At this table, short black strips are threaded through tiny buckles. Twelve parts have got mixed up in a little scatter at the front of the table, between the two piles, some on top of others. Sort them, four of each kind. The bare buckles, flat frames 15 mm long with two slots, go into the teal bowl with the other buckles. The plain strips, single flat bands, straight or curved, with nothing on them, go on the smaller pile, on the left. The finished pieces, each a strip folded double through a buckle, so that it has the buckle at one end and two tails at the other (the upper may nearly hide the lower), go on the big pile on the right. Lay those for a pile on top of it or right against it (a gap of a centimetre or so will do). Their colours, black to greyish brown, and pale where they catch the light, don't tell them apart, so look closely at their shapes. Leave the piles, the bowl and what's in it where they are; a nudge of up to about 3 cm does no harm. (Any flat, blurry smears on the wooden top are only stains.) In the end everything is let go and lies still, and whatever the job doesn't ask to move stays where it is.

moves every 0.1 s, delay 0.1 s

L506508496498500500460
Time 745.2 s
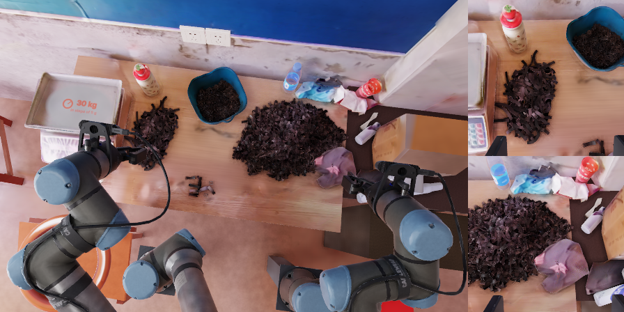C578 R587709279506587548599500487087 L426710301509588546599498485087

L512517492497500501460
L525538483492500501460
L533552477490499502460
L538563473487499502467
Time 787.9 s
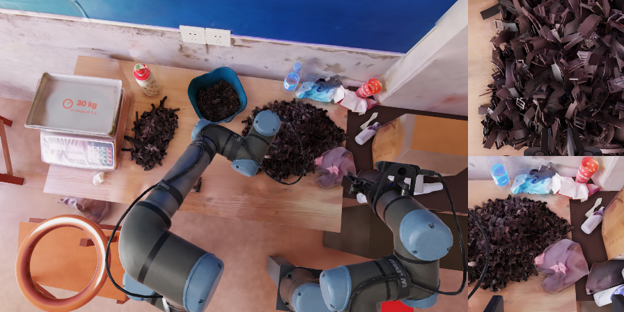C578 R587709279506587548599500487087 L522795318500600500598500480020

hold
hold
L491496496500508500500
L482491491500515500500
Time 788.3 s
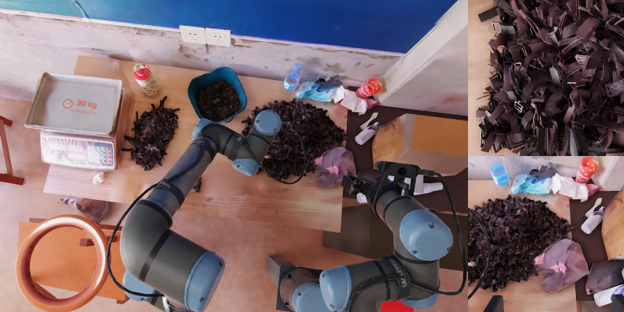C578 R587709279506587548599500487087 L522795318500600500598500479022

L457488480500531500500
L439489472500541500500
L425495466500550500500
L425500466500551500500
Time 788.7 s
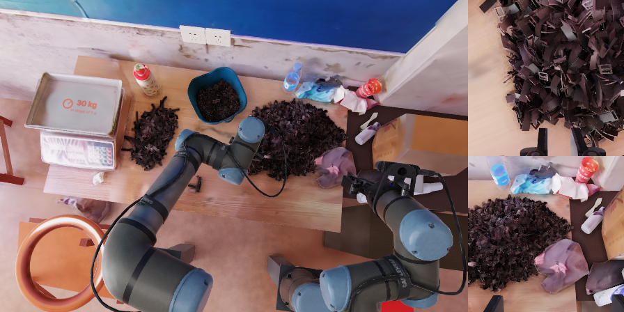C578 R587709279506587548599500487087 L507792311500600500582500443022

L426506466500551500500
L426508467500551500500
L426511467500550500500
L426513467500550500500
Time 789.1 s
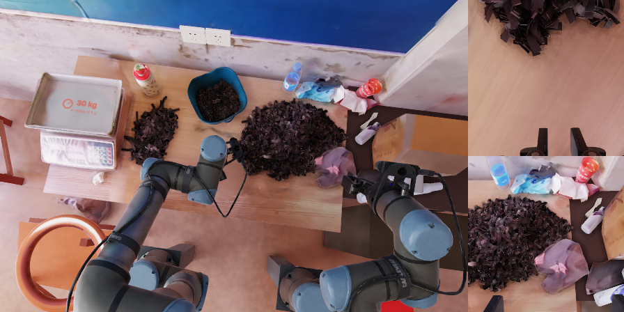C578 R587709279506587548599500487087 L480794298500600500532500405022

L434515470500546500500
L442516473500542500500
L460513481500526500500
L472510487500513500500
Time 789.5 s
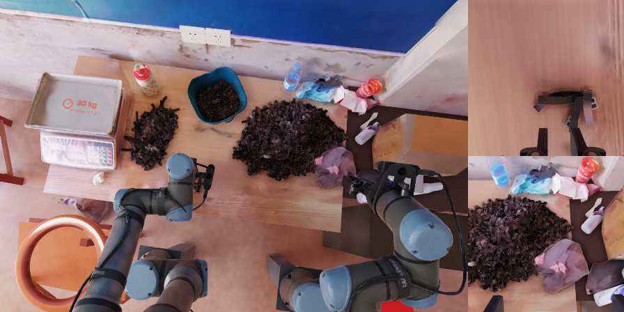C578 R587709279506587548599500487087 L457799288500600500476500403022

L489505495
L495503497
hold
hold
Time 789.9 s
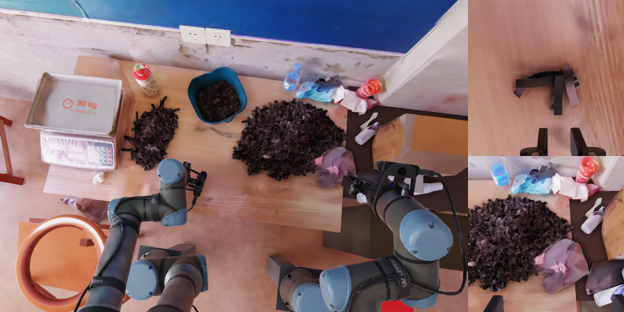C578 R587709279506587548599500487087 L452801285500600500470500405022

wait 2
L500506499
L500512499
L499519499
L499522500
L499522500
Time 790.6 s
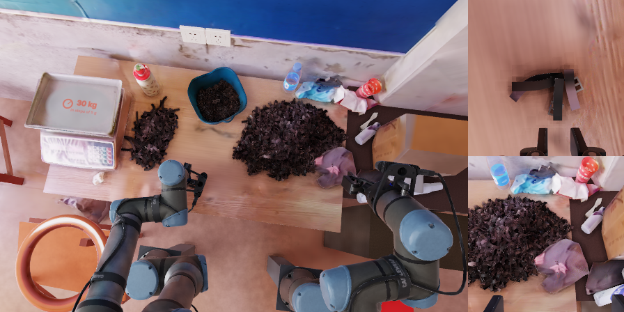C578 R587709279506587548599500487087 L452805285500600500470500405022

L500519499
L500513499
L500508499
L500504500
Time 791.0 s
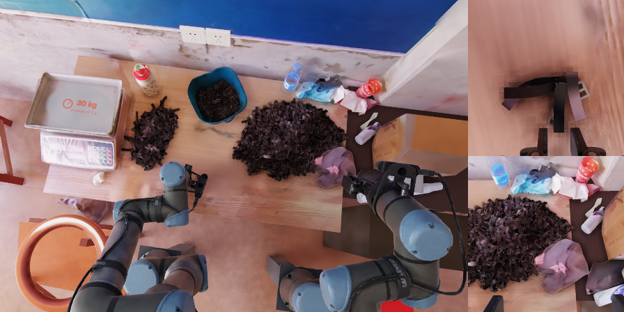C578 R587709279506587548599500487087 L452811285500600500470500405022

hold
L500501500500500500478
L500500500500500500478
L500500500500500500478
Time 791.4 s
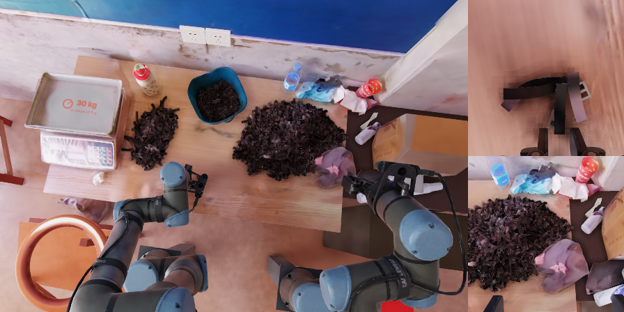C578 R587709279506587548599500487087 L452812285500600500470500405015

L500500500500500500492
L500496500500500500492
L500492500500500500492
L500482500
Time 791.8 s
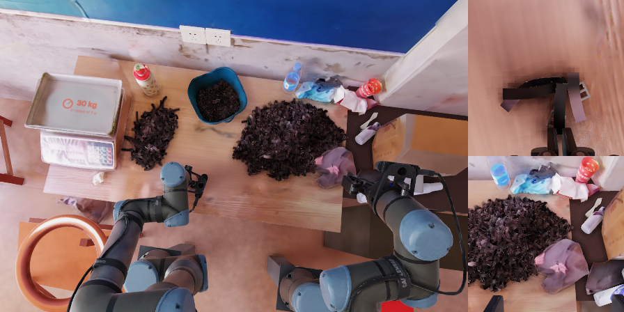C578 R587709279506587548599500487087 L452811285500600500470500405008

L500474501
L500467501
L500466501
L500471501
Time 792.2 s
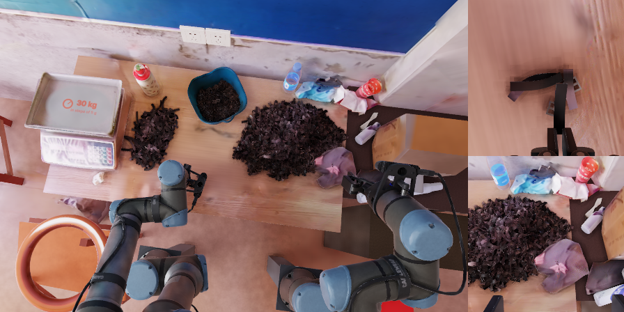C578 R587709279506587548599500487087 L452802285500600500470500405008

L500478501
L500488501
L500494501
hold
